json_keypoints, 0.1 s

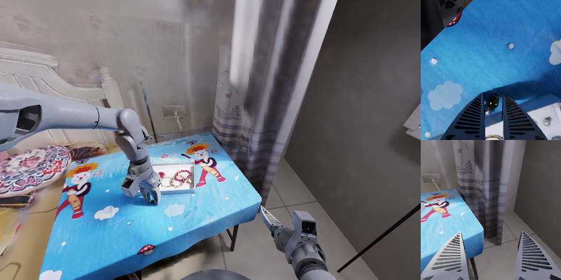R 390 -227 105, 88 -12 -47, -13 -99 0, 119. L 499 277 16, 0 -1 -100, 34 94 -1, 39. Base. Camera 48 27 670, 81 0 -59, 0 -100 0
{"right": {"points": [285.1, -212.4, 161.1, 399.7, -157.8, 105.0, 381.0, -295.8, 105.5]}, "left": {"points": [498.5, 278.2, 136.1, 508.9, 305.2, 15.9, 488.8, 249.5, 16.3]}, "base": [0.0, 0.0, 0.000]}

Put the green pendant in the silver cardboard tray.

{"right": {"points": [285.2, -212.4, 161.3, 399.7, -157.9, 105.1, 381.0, -295.8, 105.5]}, "left": {"points": [499.5, 278.7, 136.1, 509.4, 304.4, 16.2, 491.0, 254.0, 15.9]}}
